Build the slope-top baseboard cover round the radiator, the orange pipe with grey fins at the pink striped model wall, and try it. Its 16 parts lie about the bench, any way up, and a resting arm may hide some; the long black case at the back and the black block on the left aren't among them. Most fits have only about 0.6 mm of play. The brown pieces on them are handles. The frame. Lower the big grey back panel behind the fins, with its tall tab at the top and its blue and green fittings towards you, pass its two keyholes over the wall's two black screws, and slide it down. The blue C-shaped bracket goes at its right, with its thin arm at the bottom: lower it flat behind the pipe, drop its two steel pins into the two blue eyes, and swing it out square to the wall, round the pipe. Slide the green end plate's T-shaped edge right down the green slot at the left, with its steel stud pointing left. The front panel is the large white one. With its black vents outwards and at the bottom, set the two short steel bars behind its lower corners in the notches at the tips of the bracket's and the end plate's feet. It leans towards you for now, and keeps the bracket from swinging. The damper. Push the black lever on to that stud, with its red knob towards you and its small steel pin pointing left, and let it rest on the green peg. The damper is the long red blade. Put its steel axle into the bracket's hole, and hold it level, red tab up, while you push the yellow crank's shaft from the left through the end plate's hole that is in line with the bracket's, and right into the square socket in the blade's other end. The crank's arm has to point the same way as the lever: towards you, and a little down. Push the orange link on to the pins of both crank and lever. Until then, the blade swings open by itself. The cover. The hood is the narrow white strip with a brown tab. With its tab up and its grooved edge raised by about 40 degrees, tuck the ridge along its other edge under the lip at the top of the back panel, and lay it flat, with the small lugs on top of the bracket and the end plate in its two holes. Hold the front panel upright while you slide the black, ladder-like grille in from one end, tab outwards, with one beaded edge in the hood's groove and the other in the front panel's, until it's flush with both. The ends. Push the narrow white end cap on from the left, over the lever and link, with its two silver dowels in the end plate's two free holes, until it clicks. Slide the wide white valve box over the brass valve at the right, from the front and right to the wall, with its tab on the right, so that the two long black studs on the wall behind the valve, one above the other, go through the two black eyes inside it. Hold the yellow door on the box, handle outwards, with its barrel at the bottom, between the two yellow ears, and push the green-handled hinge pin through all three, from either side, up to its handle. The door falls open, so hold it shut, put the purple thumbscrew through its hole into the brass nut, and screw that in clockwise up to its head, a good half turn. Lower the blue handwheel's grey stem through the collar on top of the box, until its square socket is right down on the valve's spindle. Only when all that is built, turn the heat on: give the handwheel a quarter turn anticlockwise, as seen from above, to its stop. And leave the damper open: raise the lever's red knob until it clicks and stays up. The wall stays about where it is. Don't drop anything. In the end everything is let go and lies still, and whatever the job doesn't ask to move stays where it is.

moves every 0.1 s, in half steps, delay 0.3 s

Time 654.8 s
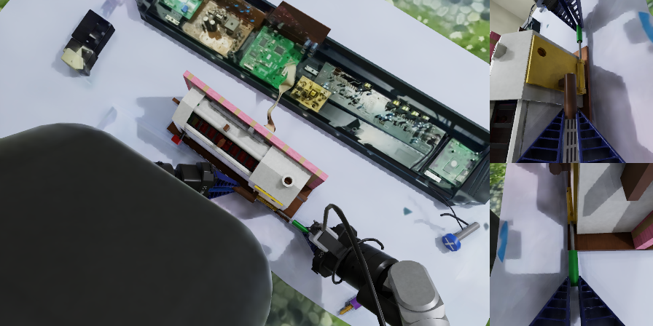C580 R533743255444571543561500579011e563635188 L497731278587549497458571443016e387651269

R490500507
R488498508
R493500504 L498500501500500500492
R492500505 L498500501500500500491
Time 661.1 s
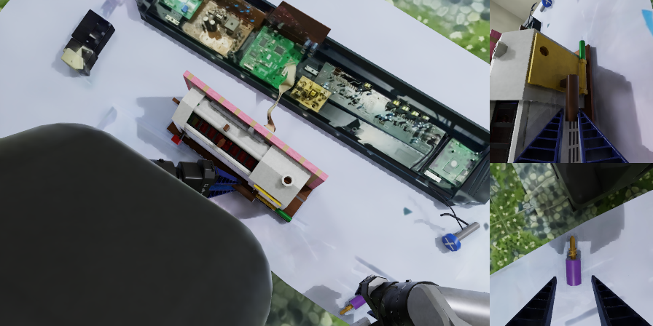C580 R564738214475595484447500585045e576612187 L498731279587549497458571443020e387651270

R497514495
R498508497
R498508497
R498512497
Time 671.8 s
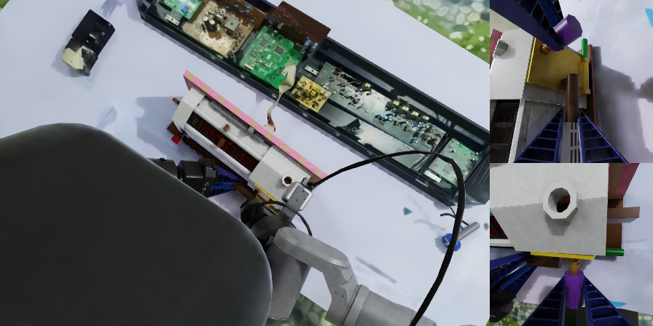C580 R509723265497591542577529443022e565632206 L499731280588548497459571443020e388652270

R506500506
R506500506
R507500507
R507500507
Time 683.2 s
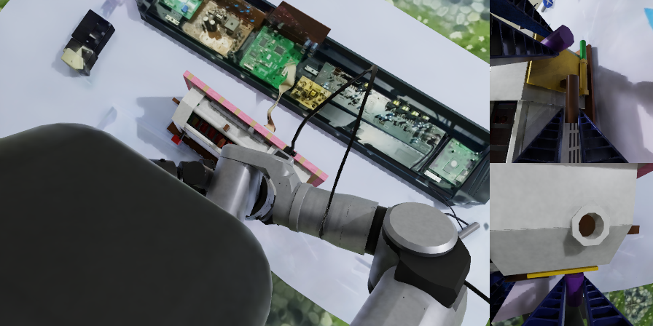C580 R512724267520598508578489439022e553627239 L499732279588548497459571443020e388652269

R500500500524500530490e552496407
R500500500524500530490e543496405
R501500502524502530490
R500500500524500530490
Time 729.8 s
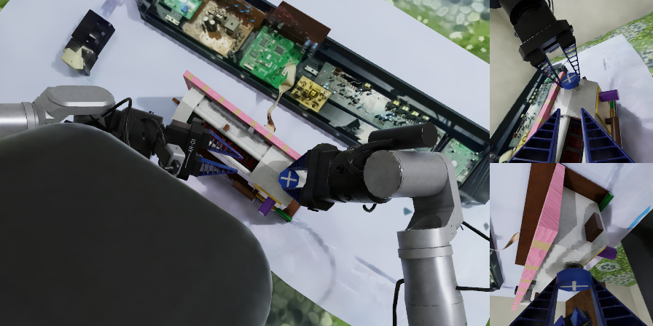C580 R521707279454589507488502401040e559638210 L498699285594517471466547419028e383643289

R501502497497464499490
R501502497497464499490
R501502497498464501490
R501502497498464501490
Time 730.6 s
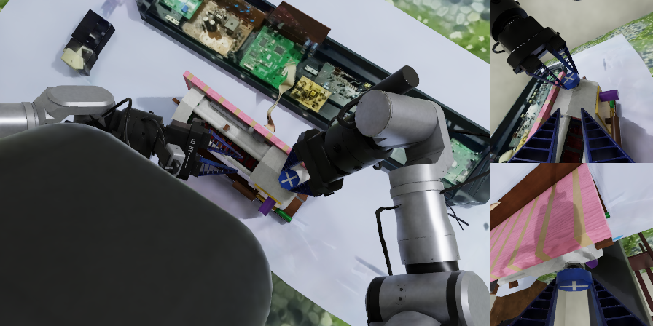C580 R521707278457589481542501409040e555632231 L498699285594517471466547419028e383643289

R501502497497464499490e481472548
R501502497499464498490
R501502497499464498490
R501502497499464498490
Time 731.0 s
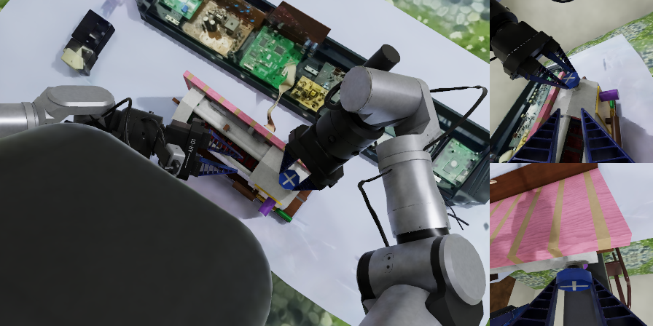C580 R521707278464589471566502425040e551628240 L498699285594517471466547419028e383643289

R502502496499464498490
R502502496498464501490
R503502498498462501490e470478534
R500500500500500500490
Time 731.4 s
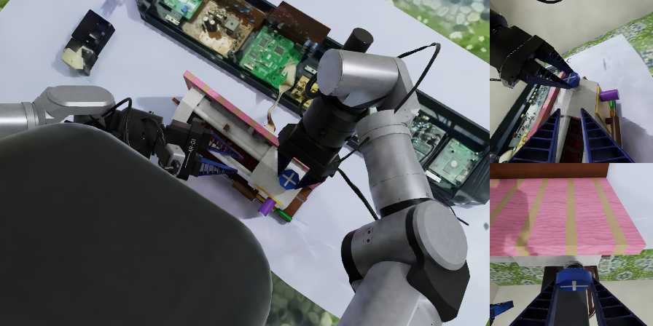C580 R522707278474589462584501445040e546625248 L498699285594517471466547419028e383643289

R500500500500500500490
R502500499499492503490
hold
hold
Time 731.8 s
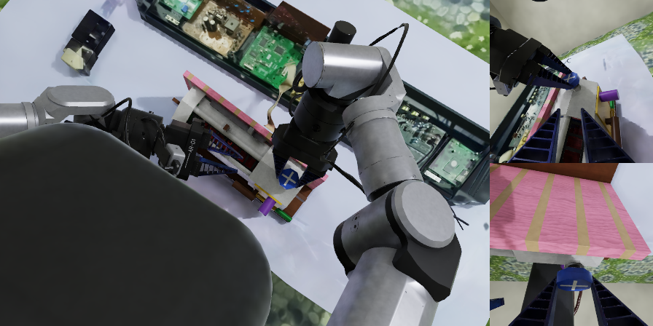C580 R522707278477588459589503455041e542623251 L498699285594517471466547419028e383643289

hold
hold
R500500500500498500516
R500500500500498500516
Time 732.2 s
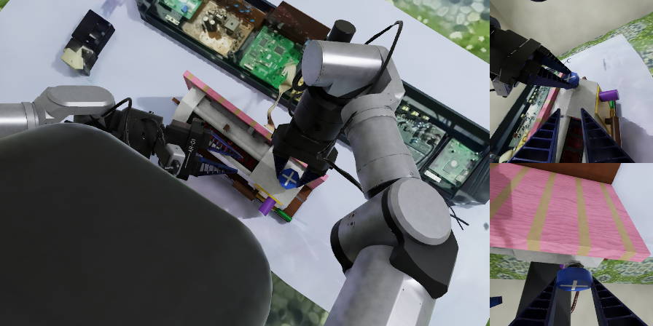C580 R522707278478588459590502456041e542623252 L498699285594517471466547419028e383643289

R500500500500500500513
hold
hold
hold
hold
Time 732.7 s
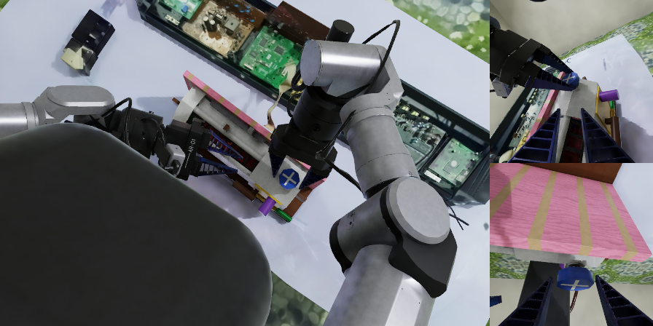C580 R521707278478588458590502457055e541623252 L498699285594517471466547419028e383642288

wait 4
L480502510487476513516
L460502519476450525516
R505478511 L445500514470442527509
R511456521 L440498515470444527500
R531448533503514498500 L433506522471444529500
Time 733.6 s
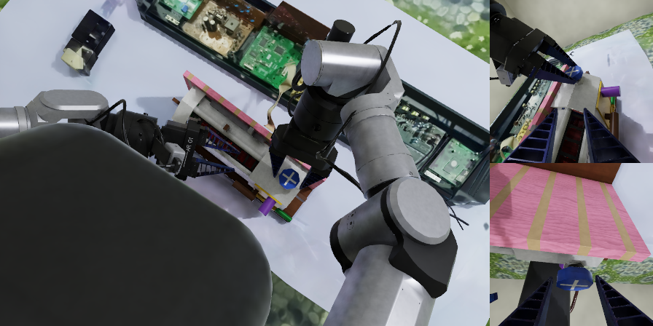C580 R522707278478588458590502457055e542622252 L494701288596525487478537410043e377640283

R548456533505526497500e531458504 L430510524470442527500
R565466522506544494500e560464478 L428520525470440527500
R577476512505558492500 L426528526471442529500
R561478487503562498500 L428540525471442529500
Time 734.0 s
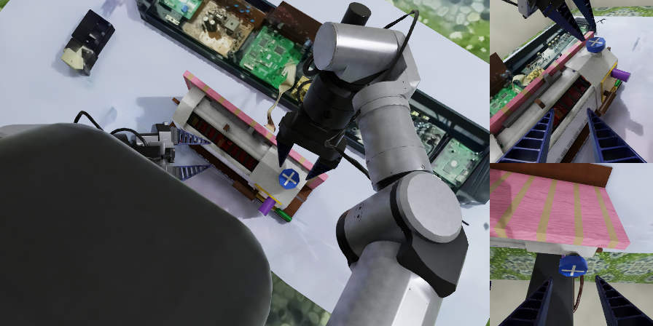C580 R526698283474589462585503448055e547617251 L480703293587546519513515402044e366634268

R544478469503562501500 L433548525470442527500
R525478443502560503500 L439564523470442527500
R513478425502560506500 L443576523473442527500e564556444
R497480404499554510500 L473592527478456521500e579566468
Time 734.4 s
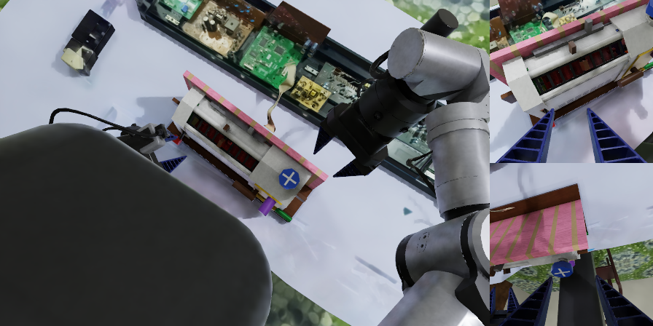C580 R540693282464591479552501415055e562613237 L464713298561569538552501415044e367636253

R487480392498552511500 L496602534484470515500
R486488430497528507500 L500562526494486509500
R491498475 L499518510
R494498502
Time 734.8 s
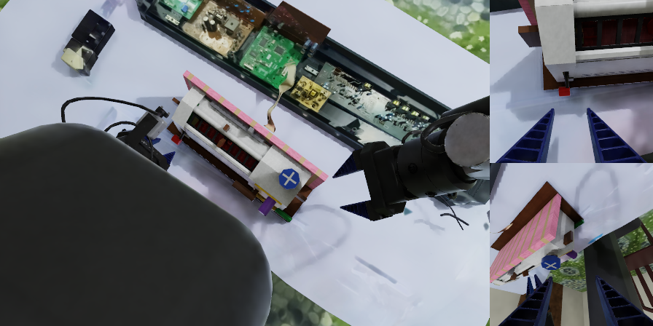C580 R542688265454589498509502400055e576611211 L458731303535584541577499436044e377645247

hold
hold
hold
hold
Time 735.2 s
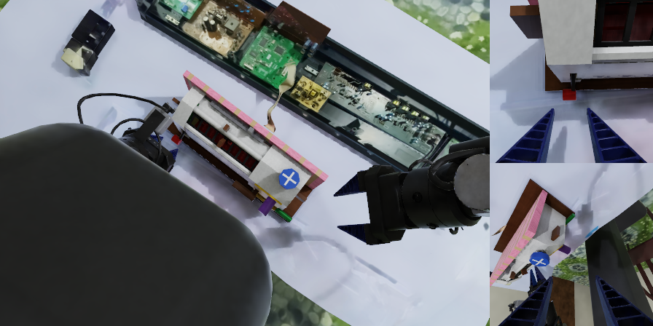C580 R541687262453588498508502400055e578609202 L458733305534585541578500437044e382649248

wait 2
L504516507
L510530515
L512532518
L511530517
L509524511
L507518507
L506512506
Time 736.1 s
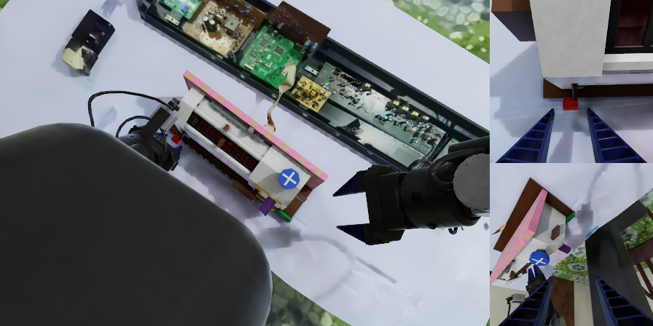C580 R541687262453588498508502400055e578609202 L460740308534585542578500437044e385651250

L503508505
L501504502499500498460
L502500499499500498460
L500500500500500500471
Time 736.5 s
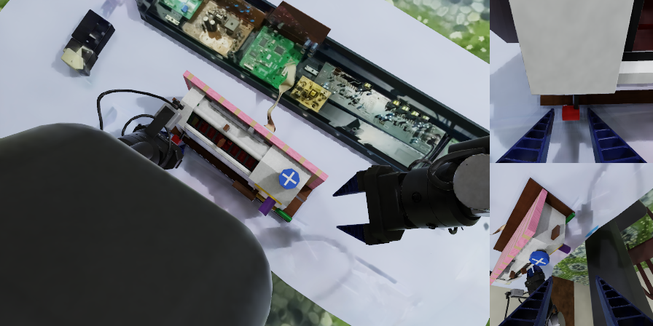C580 R541687262453588498508502400055e578609202 L461742309533585542578500437044e387652252

L500500500500500500482
L500500500500500500482
L500500500500500500482
hold
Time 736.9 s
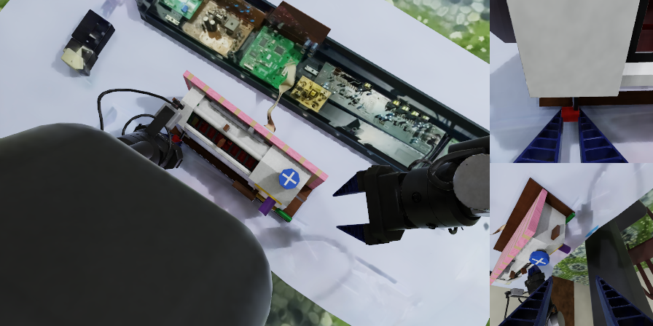C580 R541687262453588498508502400055e578609202 L461743309534585541578499437019e387652252

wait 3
L499496498
L498492497497500502490
L498490497495500503490
L499490498495500503490
L498490497497500502490
L498488497498502504490
L498488497496502505490
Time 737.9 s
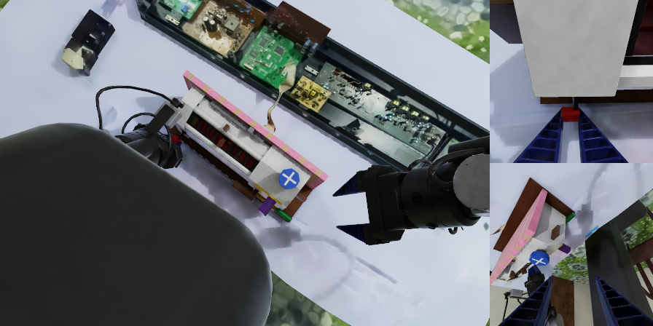C580 R541687262453588498508502400055e578609202 L460741308532587539579499438019e387652253

L499490498495500503490
L501492497495500503490
L499490498496502505490
L499488498495502503490
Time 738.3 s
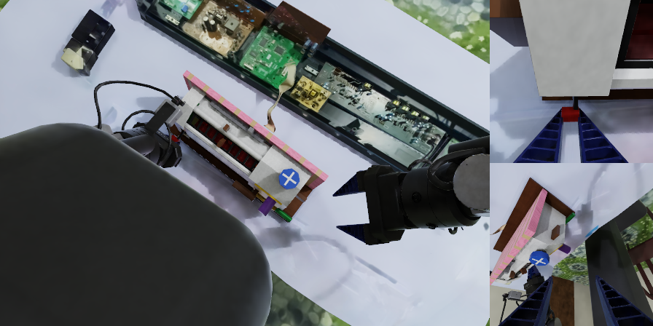C580 R541687262453588498508502400055e578609202 L460739308529588536579499438019e387652255

L499490498
L500490500498500504490
L500488500496500505490
L502488499495502503490
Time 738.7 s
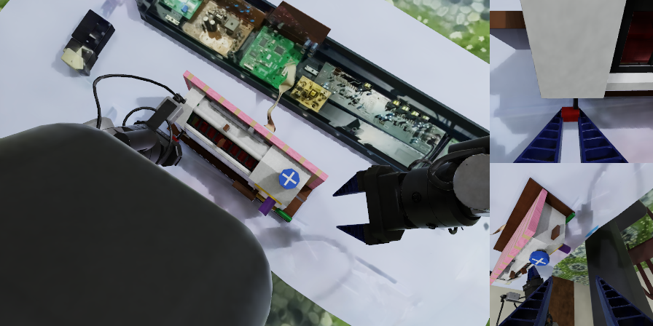C580 R541687262453588498508502400055e578609202 L459737307528590533579499438019e387652257

L500490500495502503490
L501488502
L501488502497500502490
L501488502495500503490
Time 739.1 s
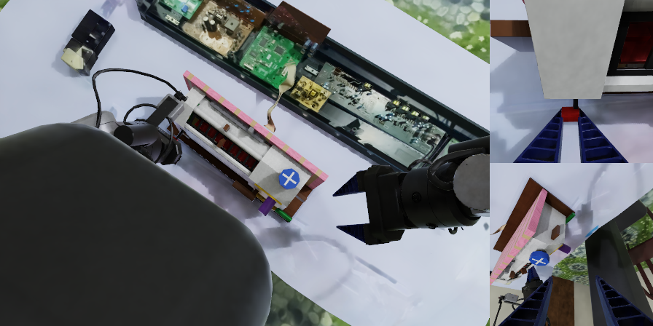C580 R541687262453588498508502400055e578609202 L459736307524592530579499438019e388653259

L501488502496502505490
L502488503496502505490
L502488503
L504488502497500502490
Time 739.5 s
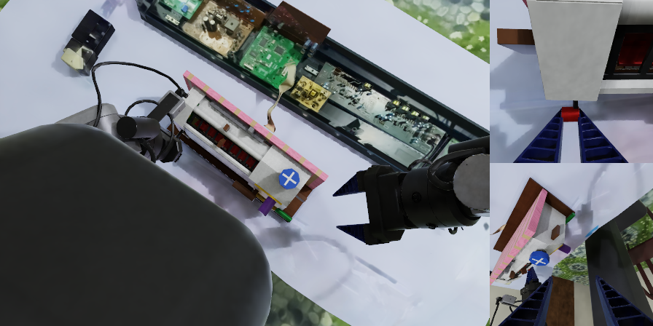C580 R541687262453588498508502400055e578609202 L459734307522594527579499438019e389653261

L504490502495502503490
L502488503495502503490
L502488503497500502490
L503488505497500502490
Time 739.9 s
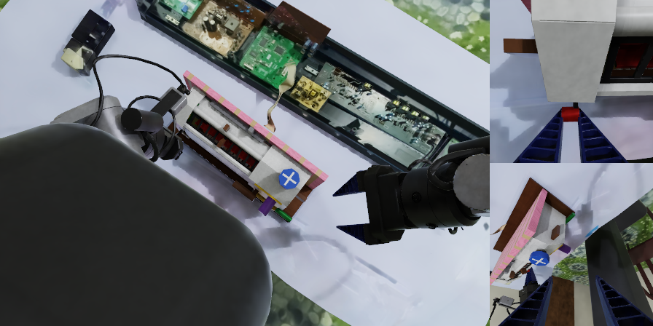C580 R541687262453588498508502400055e578609202 L459732307519595523579499438019e390654263

L502490503495500503490
L503490505495502503490
L505490504496502505490
L505490504496500505490
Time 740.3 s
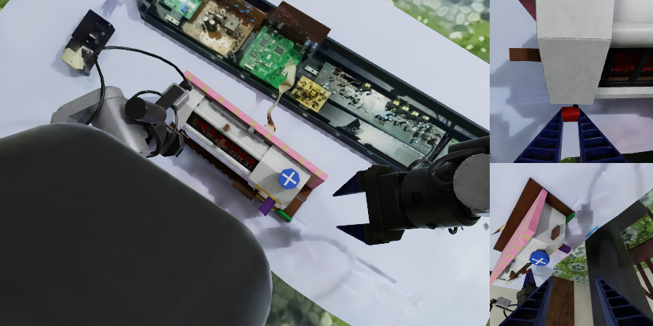C580 R541687262453588498508502400055e578609202 L459730307517597520579499438019e392654266

L504490502
L505490504497500502490
L505490504495500503490
L505490504495500503490
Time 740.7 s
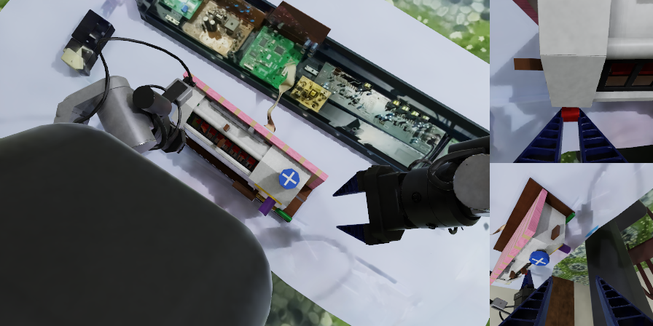C580 R541687262453588498508502400055e578609202 L460728308514598517579500438019e395655269

L502492503495502503490
L501496502
hold
hold
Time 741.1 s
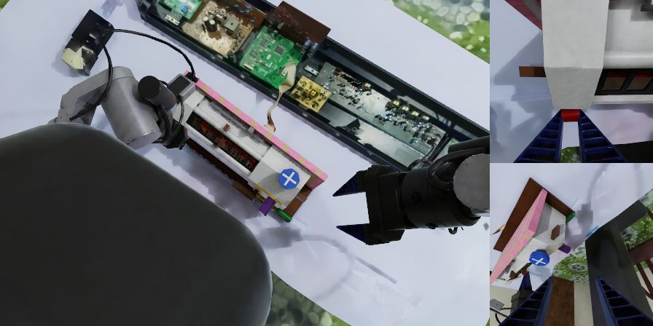C580 R541687262453588498508502400055e578609202 L460726309511598513579499438019e397655271

hold
L501500502500500500518
L501500502500500500518
L500500500500500500514
hold
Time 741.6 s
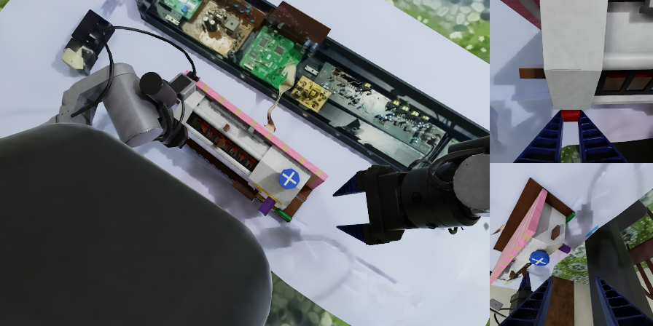C580 R541687262453588498508502400055e578609202 L460726309511599513578499438021e398656272

hold
hold
hold
hold
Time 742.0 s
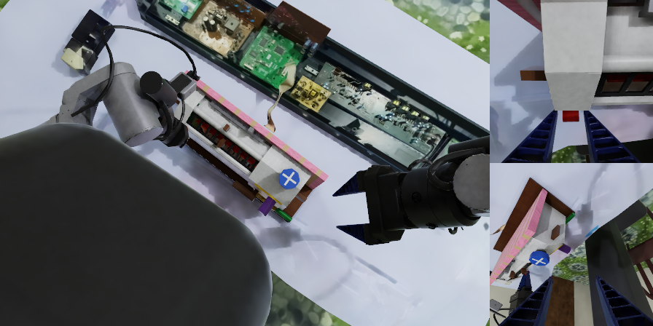C580 R541687262453588498508502400055e578609202 L460726309511599513578499438036e397655272

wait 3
L498474497
L496446493
L485430507506510487500
L476428518511520476500
L458426534520528468500
L453424542525536458500e355402468
L442424547530536459500e357374457
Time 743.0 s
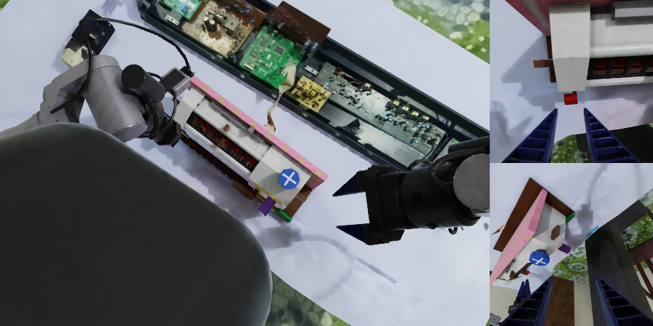C580 R541687262453588498508502400055e578609202 L457713309520597514573495432036e387649271

L440426546533536459500
L440426546536534460500
L431430552538528463500
L452462533523512480500
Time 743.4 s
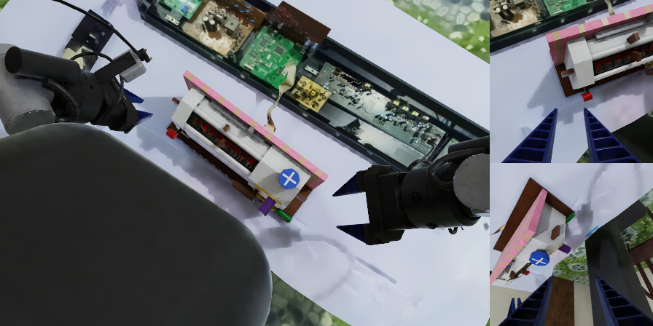C580 R541687262453588498508502400055e578609202 L450697317557580521546491411036e363630265

L469484525512502492500e489472490
L486500511
hold
hold
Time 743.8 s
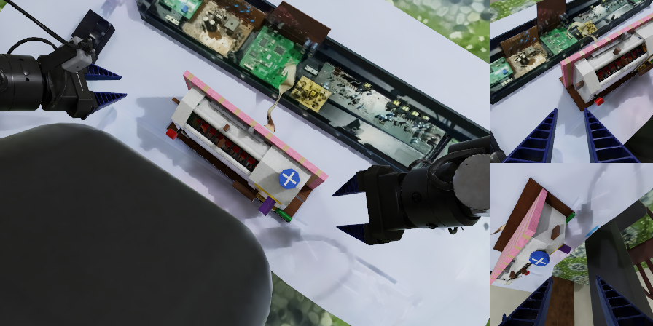C580 R541687262453588498508502400055e578609202 L441688323571565525534500406036e353612262

hold
hold
hold
hold
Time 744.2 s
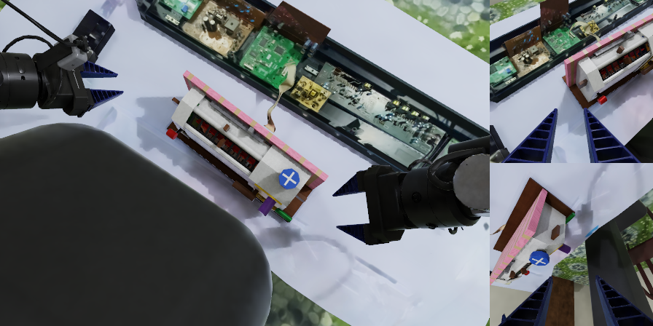C580 R541687262453588498508502400055e578609202 L441688324571565525534500406036e353612261

hold
hold
hold
hold
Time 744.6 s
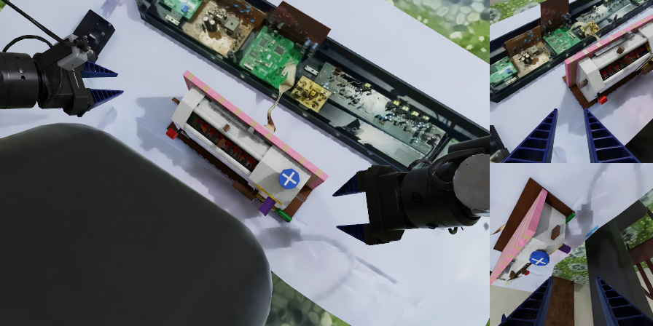C580 R541687262453588498508502400055e578609202 L441688324571565525534500406036e353612261

hold
hold
hold
hold
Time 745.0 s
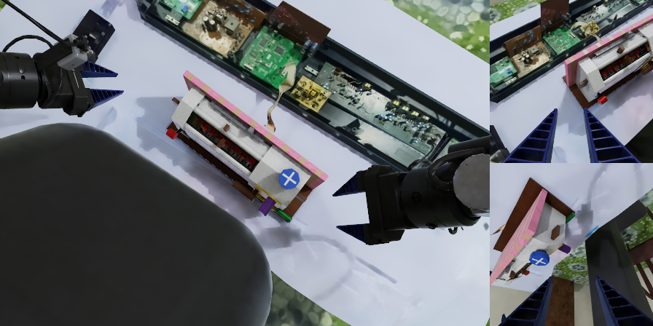C580 R541687262453588498508502400055e578609202 L441688324571565525534500406036e353612261

done
